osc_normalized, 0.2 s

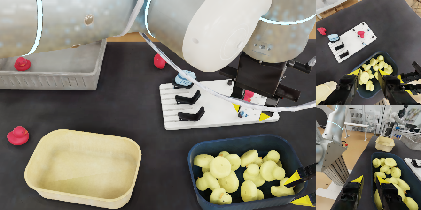R 395 -223 95, -6 77 -64, 99 14 7, 30. L 517 -143 196, 13 -8 -99, -51 -86 0, 41. Camera 101 35 683, 67 0 -75, -1 -100 -1

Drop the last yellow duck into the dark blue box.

[-0.001, -0.126, 0.278, 0.001, 0.005, 0.015, 0.14, 0.021, 0.094, 0.059, 0.000, 0.000, 0.000, 0.02]
